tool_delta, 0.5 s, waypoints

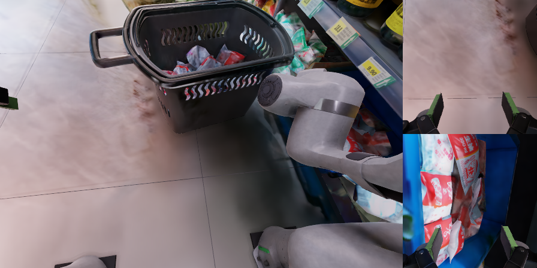R 456 418 354, 86 46 24, 43 -89 17, 87. L -393 302 229, -5 87 48, 99 -2 14, 88. Camera 557, 7 85 52, 100 -8 0

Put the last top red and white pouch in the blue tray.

R493532421537500506499
